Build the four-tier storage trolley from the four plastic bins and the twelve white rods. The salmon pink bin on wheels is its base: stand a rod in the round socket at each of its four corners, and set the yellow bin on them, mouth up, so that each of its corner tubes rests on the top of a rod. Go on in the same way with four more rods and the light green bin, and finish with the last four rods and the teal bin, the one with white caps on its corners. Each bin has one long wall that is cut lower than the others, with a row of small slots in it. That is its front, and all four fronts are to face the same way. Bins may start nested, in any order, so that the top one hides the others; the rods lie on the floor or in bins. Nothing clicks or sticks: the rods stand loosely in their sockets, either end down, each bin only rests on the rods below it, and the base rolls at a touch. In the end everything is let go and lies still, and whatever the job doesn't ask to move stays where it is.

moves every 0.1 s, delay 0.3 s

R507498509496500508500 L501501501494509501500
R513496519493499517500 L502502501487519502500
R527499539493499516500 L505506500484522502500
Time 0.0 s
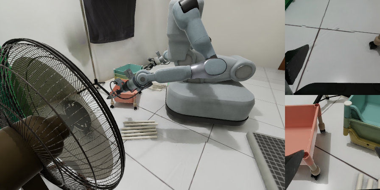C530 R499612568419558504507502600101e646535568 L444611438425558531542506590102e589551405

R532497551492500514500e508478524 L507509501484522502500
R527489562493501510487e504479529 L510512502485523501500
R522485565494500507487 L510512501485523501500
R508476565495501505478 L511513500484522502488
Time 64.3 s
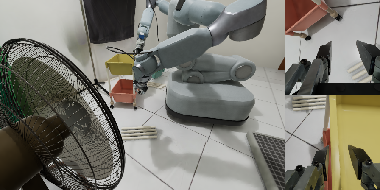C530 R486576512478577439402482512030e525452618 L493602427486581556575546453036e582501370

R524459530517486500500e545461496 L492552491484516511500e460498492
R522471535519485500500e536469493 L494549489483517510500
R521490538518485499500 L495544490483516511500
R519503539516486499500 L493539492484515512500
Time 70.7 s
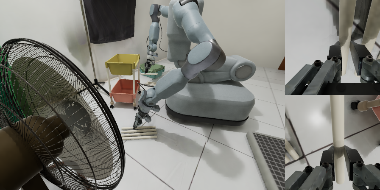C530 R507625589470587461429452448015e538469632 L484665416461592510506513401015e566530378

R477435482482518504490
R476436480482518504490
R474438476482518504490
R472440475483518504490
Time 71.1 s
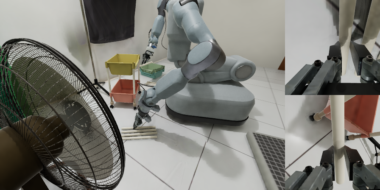C530 R498598583455573449423439482015e558456635 L484665416461592510506513401015e566530378

R469443470483517504490e520489498
R465446467484517505490e521499502
R460452464484518506490
R456455461485518506490
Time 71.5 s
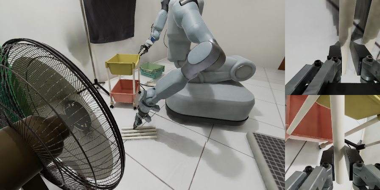C530 R486573575436557448426435519015e566448634 L484665416461592510506513401015e566530378

R456463461486516506490
R457468461487514507490
R459476465487515507490e448534503
R460481464487515507490
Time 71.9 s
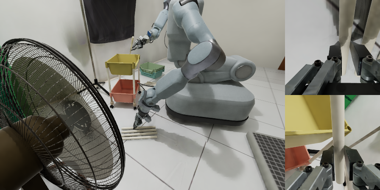C530 R468555563419541458441437551015e570454636 L484665416461592510506513401015e566530378

R466490465488514507490
R468495469488514508490
R476504478490512506490
R483509484492509504490
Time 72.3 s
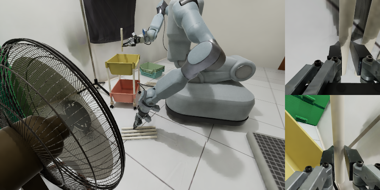C530 R450545551407526474463443574015e551468636 L484665416461592510506513401015e566530378

R492508493496504502490
R497503497
hold
hold
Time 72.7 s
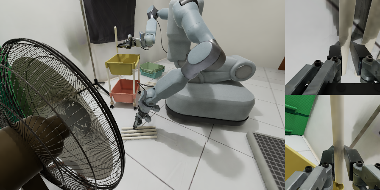C530 R441546543402516486480450584015e527479627 L484665416461592510506513401015e566530378

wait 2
R499502507
R497503514
R497505513
R499504506
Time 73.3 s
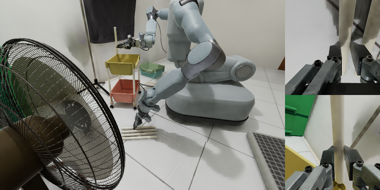C530 R441547543402515486480451585015e527480627 L484665416461592510506513401015e566530378

R500505501
R500506500
R500504498e501507501
R501502498499501499490e502507502
